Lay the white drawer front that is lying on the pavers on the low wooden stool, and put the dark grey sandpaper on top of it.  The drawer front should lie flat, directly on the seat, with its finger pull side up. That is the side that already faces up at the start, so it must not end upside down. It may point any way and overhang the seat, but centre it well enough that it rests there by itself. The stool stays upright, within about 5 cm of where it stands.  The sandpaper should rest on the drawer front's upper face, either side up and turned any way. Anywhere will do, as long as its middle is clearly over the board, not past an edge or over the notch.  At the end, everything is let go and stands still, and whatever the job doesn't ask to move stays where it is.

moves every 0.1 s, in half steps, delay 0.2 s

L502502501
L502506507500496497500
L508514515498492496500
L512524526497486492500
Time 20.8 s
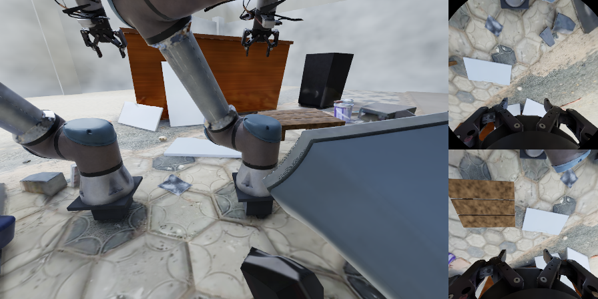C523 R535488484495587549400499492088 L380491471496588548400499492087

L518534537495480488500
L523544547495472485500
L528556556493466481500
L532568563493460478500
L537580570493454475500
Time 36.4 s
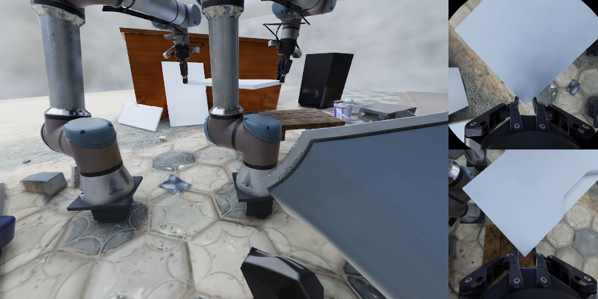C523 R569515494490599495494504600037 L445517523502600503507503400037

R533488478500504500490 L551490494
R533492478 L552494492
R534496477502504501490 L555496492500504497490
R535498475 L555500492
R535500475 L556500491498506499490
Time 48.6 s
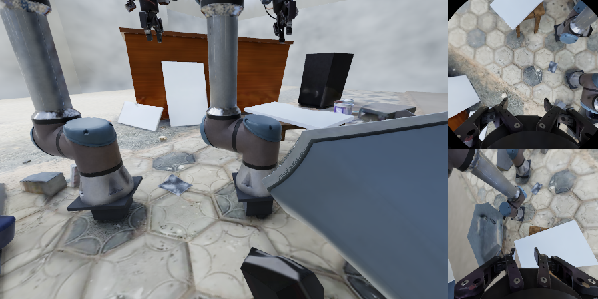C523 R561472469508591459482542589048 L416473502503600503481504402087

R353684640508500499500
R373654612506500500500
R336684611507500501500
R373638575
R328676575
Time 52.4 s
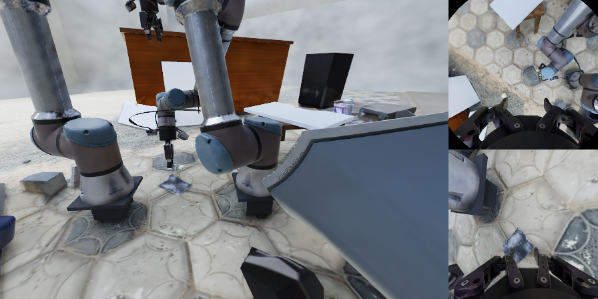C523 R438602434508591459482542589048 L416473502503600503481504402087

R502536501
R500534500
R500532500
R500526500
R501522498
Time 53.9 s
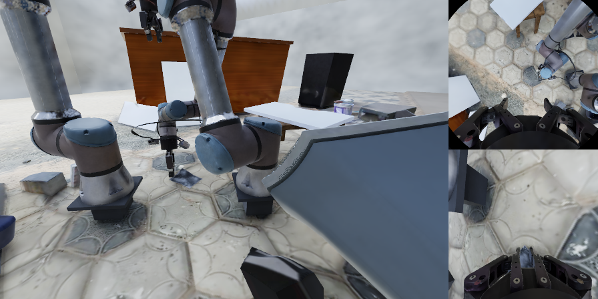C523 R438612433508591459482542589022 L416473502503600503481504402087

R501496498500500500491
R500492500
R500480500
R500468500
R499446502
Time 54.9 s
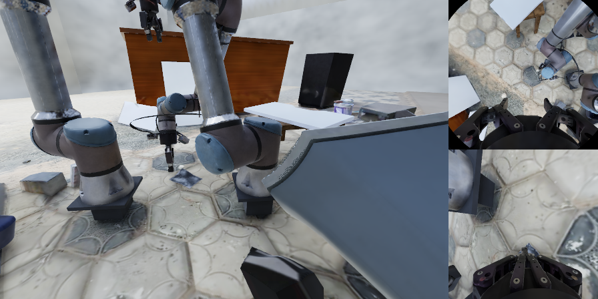C523 R439604432509591459482542589000 L416473502503600503481504402087

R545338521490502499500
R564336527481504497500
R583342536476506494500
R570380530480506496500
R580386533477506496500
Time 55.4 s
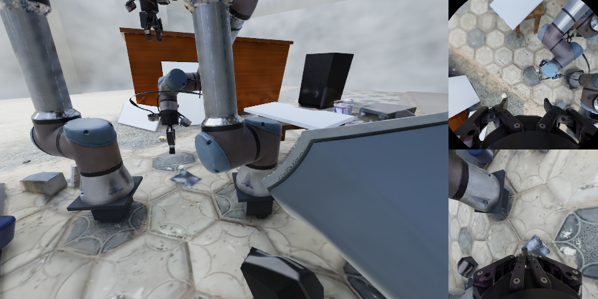C523 R443582435509589455483546587000 L416473502503600503481504402087

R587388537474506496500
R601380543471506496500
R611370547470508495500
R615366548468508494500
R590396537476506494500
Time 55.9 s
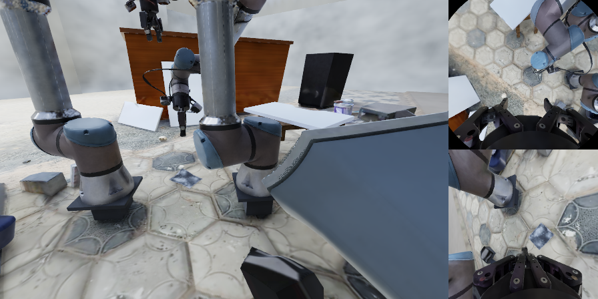C523 R456564440510582443487558581000 L416473502503600503481504402087

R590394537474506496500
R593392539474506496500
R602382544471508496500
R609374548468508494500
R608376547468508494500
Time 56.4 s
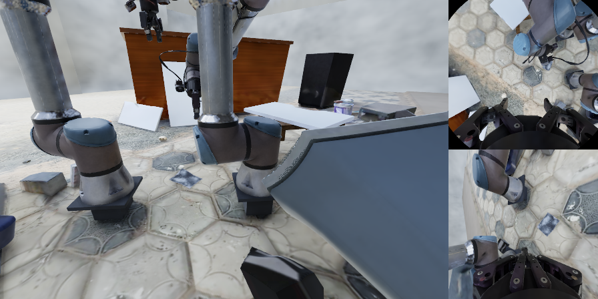C523 R471546447510572432492569572000 L416473502503600503481504402087

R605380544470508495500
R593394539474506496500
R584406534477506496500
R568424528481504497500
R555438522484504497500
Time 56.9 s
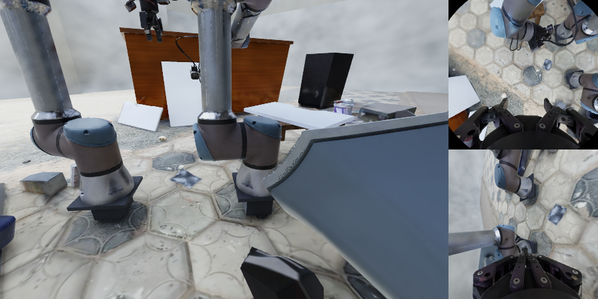C523 R487528453509561421497579561000 L416473502503600503481504402087

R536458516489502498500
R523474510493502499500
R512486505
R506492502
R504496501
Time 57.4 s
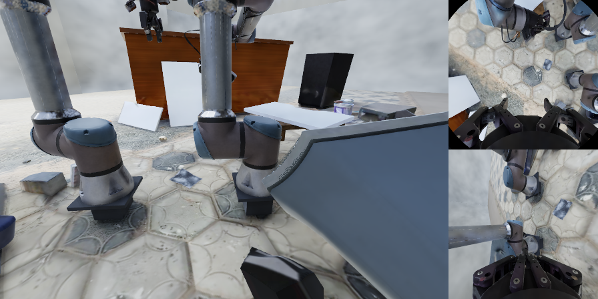C523 R494520457508554416499584554000 L416473502503600503481504402087

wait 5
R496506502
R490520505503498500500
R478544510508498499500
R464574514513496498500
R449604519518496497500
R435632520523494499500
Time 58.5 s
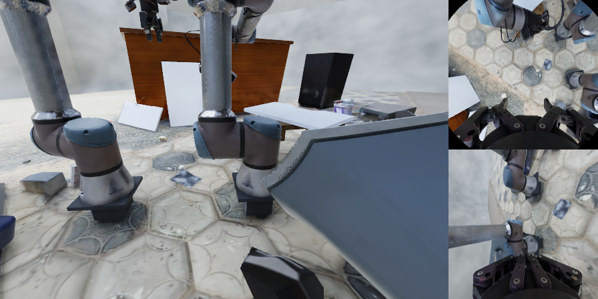C523 R494521458508555417499583555000 L416473502503600503481504402087

R420656518528492498500
R407674514530492500500
R397686508534492501500
R391694500536492502500
R385696489537492503500
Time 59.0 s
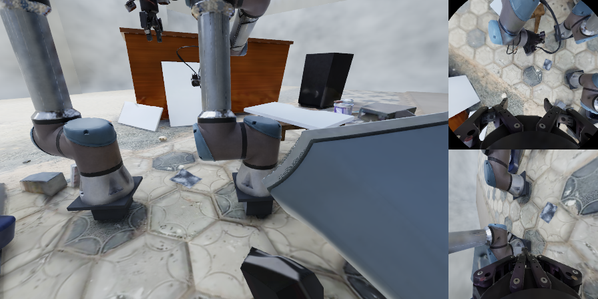C523 R484541461512565425498576565000 L416473502503600503481504402087

R382692479537490506500
R383686469536490508500
R387676459535490509500
R392662450533492511500
R400646444531492514500
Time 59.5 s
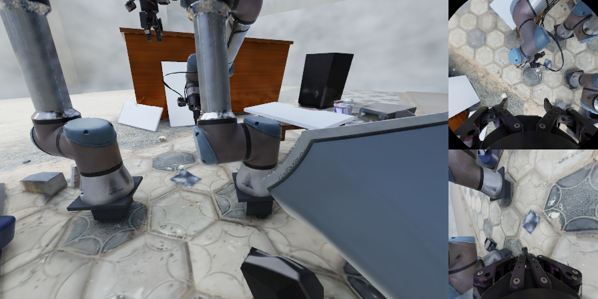C523 R467570459513578439493562578000 L416473502503600503481504402087

R411630441528494514500
R423610443523494513500
R436590446520494510500
R449570452516496509500
R464550463512496508500
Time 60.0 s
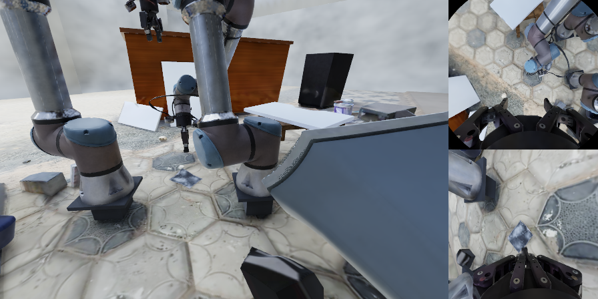C523 R453592452510588453486548586000 L416473502503600503481504402087

R477532475507498504500
R488518484
R492510491
R497506495
R498504496
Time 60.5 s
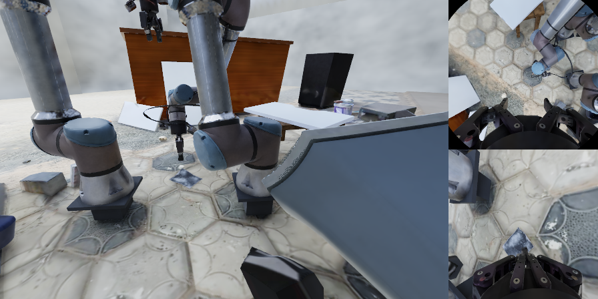C523 R447599447508591458483542589000 L416473502503600503481504402087

R498502496
hold
hold
R503508497500500500540
R507514498500502500540
R507522501500502500540
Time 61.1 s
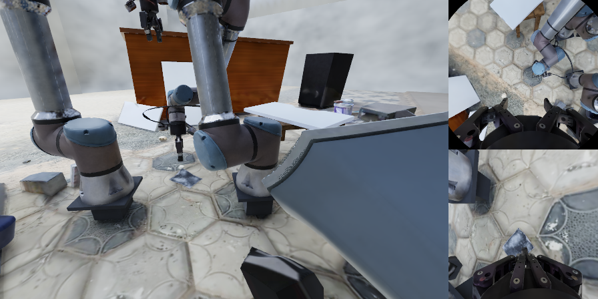C523 R447600447508591459483542589000 L416473502503600503481504402087

R507526501500502500540
R506526502500502500537
R503526503500500500522
R502528501500500500508
R502530501500500500508
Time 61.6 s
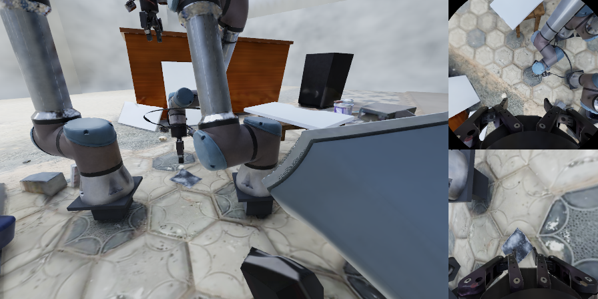C523 R448603446508591459484542589040 L416473502503600503481504402087

R502530501
R502526501
R502524501
R502524501
R502522501
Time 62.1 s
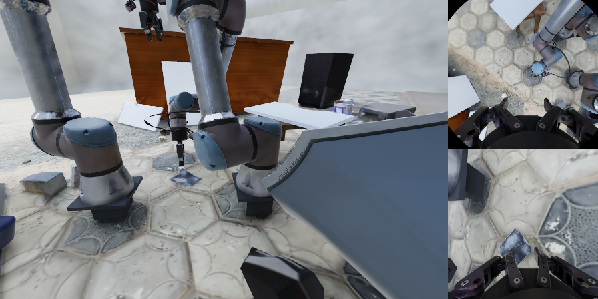C523 R448607446508591459484542589048 L416473502503600503481504402087

R502520501
R502516501
R502512501
R502510501
R501510498500500500486
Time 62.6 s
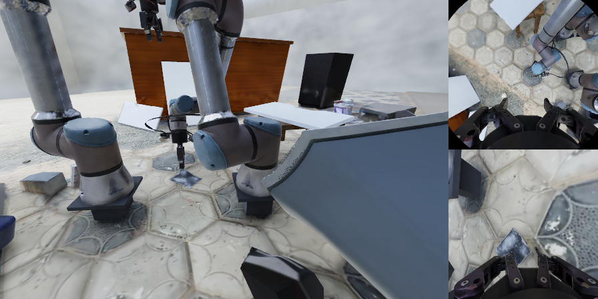C523 R448610446508591459484542589048 L416473502503600503481504402087

R501510498500500500486
R503510497500500500486
R501510496
R501510496500500500481
R501510496500500500486
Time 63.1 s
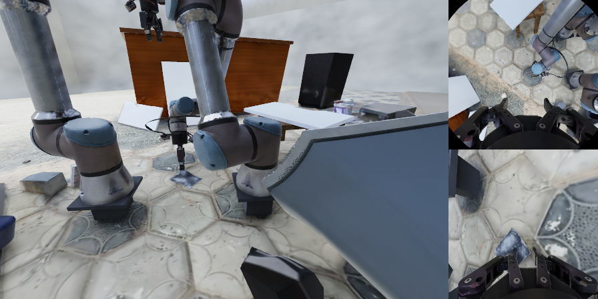C523 R448611446508591459484542589037 L416473502503600503481504402087

R501508496500500500486
R501504498500500500465
R501500498500500500475
R501498498499500502480
R500496500499500502480
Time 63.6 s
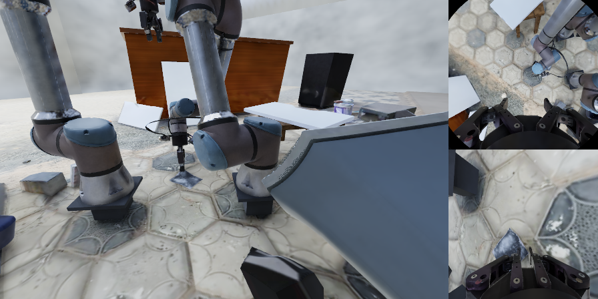C523 R448613446508591459484542589020 L416473502503600503481504402087

R500494500500500500486
R502492501500500500487
R500486503500500500488
R500484503500500500488
R500486503
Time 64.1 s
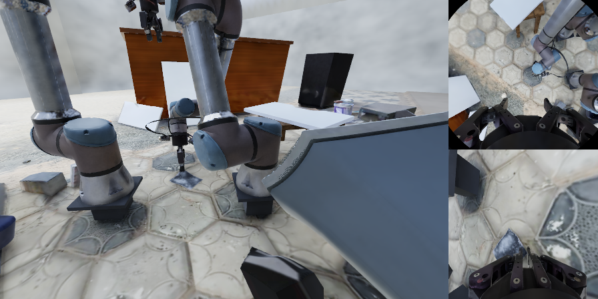C523 R448612445508590458484543589012 L416473502503600503481504402087

R500488503
R500492503
R500494503
R499496504
R499496504
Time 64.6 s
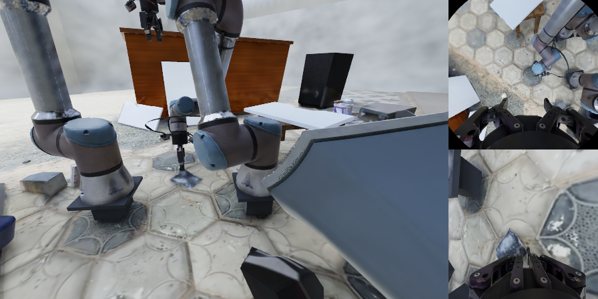C523 R448611445508590458484543589010 L416473502503600503481504402087

R499498504
R499498504
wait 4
R500486503
R502474501
R502452501
R501434498
R503410500
R503392500
R510380504500500500493
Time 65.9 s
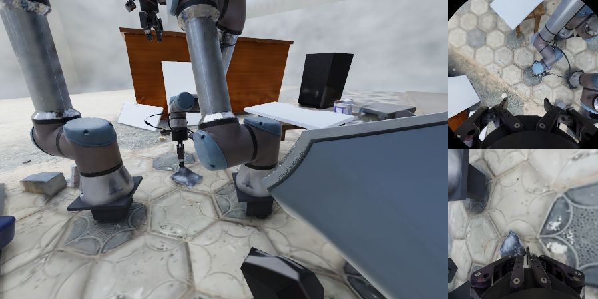C523 R448604446508590458484543589007 L416473502503600503481504402087

R517372505500500500494
R527370508496500499500
R538370512491502498500
R551374515484502497500
R561378519480504496500
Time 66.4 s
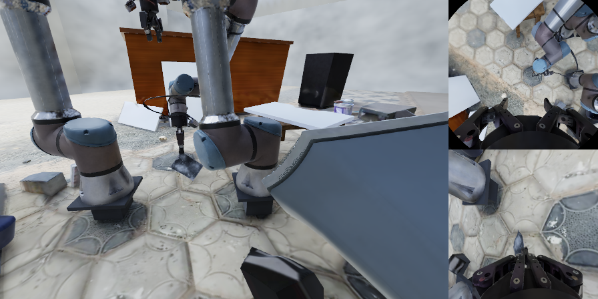C523 R450587446508590458484543589001 L416473502503600503481504402087

R571384522477504496500
R580388525474506496499
R584392526474506496499
R587394528473506495499
R587394528473506495499
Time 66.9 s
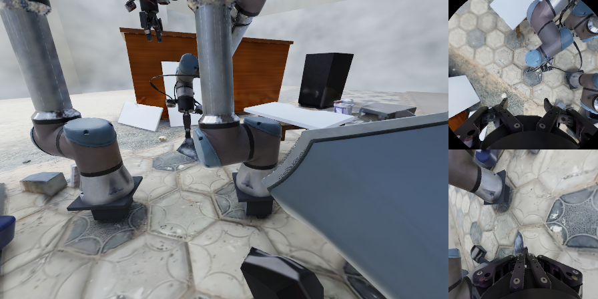C523 R459569450509585449486552584001 L416473502503600503481504402087

R588394530473506495499
R588394530473506495499
R588394530473506495499
R588396530473506495499
R588398530471506496499
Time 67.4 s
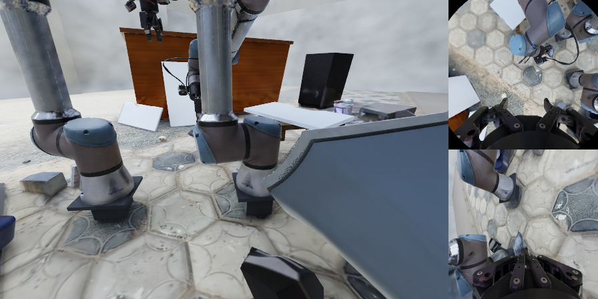C523 R472553454509577437491563577001 L416473502503600503481504402087

R588398530471506496499
R588398530471504496499
R587398531471504496499
R587398531473504495499
R581404529474504496499
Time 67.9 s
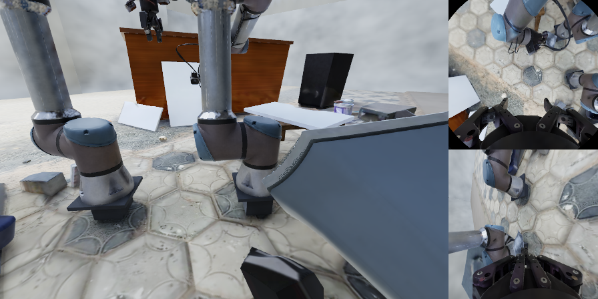C523 R485537459509567427495574567001 L416473502503600503481504402087

R575412526476504494499
R561428522480504496499
R551440518484504497499
R535460512489502498499
R522476509493502499499
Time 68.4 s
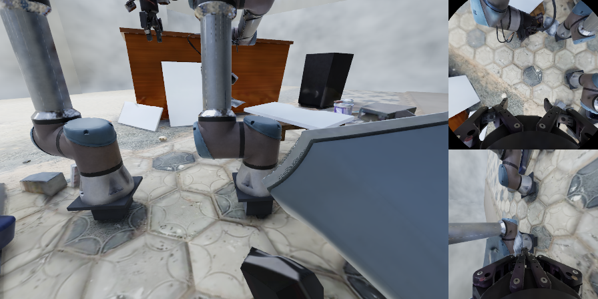C523 R497523463509558419498582558001 L416473502503600503481504402087

R512488505
R506496502
hold
hold
hold
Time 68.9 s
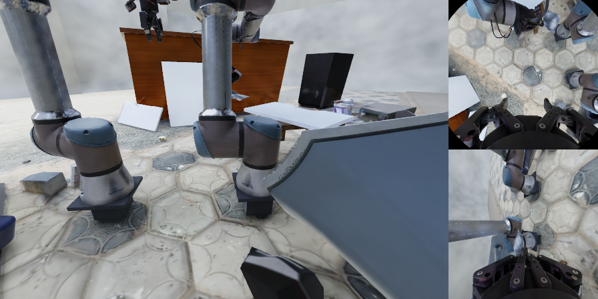C523 R500519465508555417499584555000 L416473502503600503481504402087

hold
R528506522
R606518577
R716534639502500501500
R704532629
R800546652
R738536611
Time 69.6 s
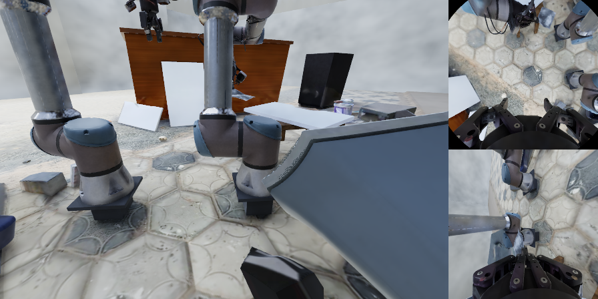C523 R511521473508554416499584554000 L416473502503600503481504402087

R813548607
R743536575
R782542561498500499500
R709532540
R690528526
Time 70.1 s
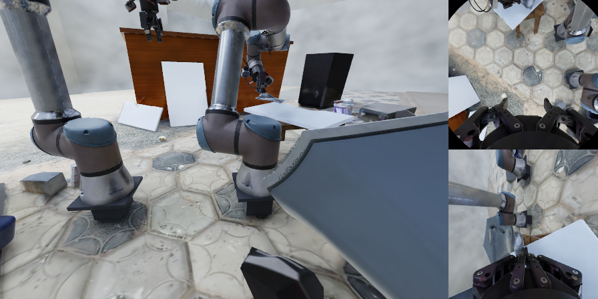C523 R552527491508555417498584555000 L416473502503600503481504402087

R628520514
R581512508
R544508504
R521504503
R510502501
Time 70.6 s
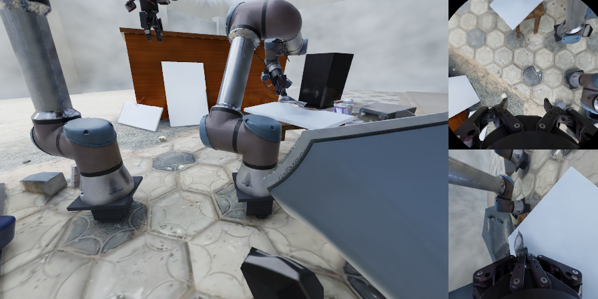C523 R577531495508554416499584554000 L416473502503600503481504402087

R504500501
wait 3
R500512500
R500526500
R502536501
R500540500
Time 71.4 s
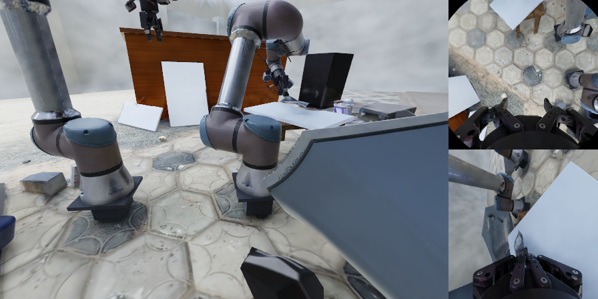C523 R579531495508554416499584554000 L416473502503600503481504402087

R502538501
R500532500
R500524500
R500516500500500500527
R500508503500500500527
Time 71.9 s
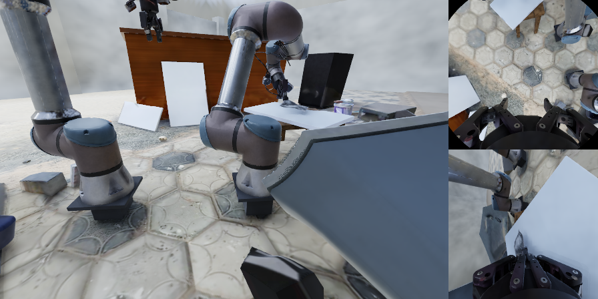C523 R579536495508554416499584555000 L416473502503600503481504402087

R499504504500500500527
R500500506500500500527
R498492514500500500516
R496484523
R494468534
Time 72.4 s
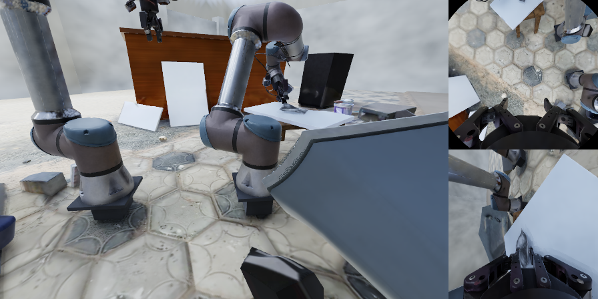C523 R579538496508554416499584555026 L416473502503600503481504402087

R493452544
R493430547498500499526
R493412550500500500526
R494404543500500500540
R495402536500500500540
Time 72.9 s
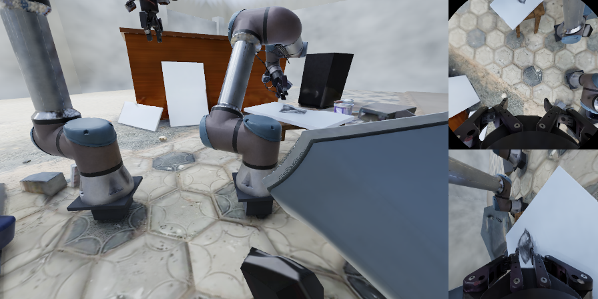C523 R579532501508554416499584554027 L416473502503600503481504402087

R495416527500500500540
R496428520500500500535
R495450512500500500525
R496468507500500500520
R497484503500500500513
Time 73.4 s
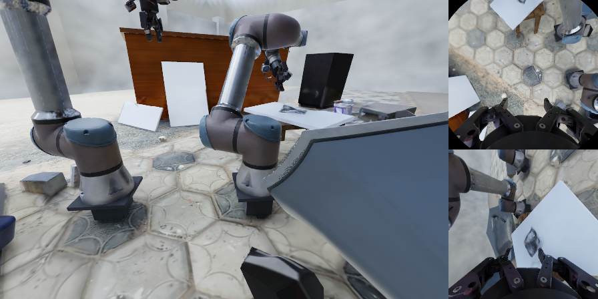C523 R579519506508554416499584554071 L416473502503600503481504402087

R497492503
hold
hold
hold
hold
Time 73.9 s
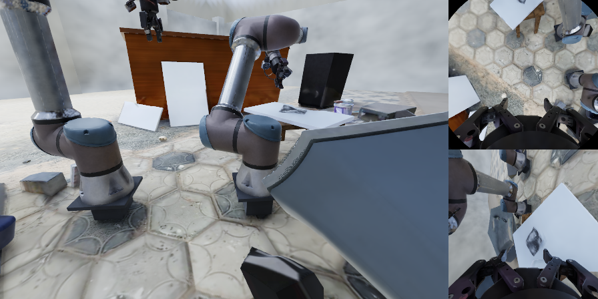C523 R578516507508554416499584554087 L416473502503600503481504402087

hold
hold
hold
hold
hold
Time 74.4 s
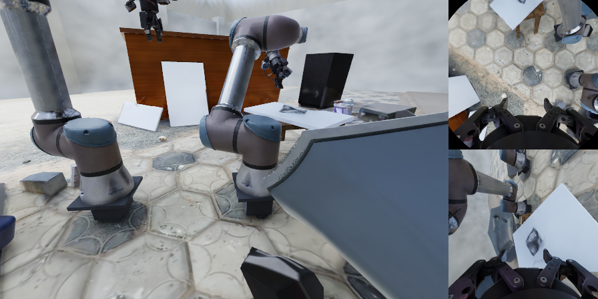C523 R578516507508554416499584554087 L416473502503600503481504402087

hold
hold
hold
hold
hold
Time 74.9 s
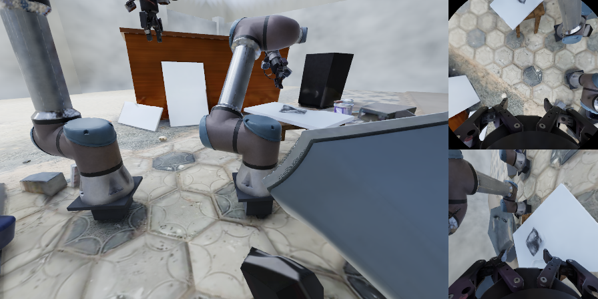C523 R578516507508554416499584554087 L416473502503600503481504402087

done
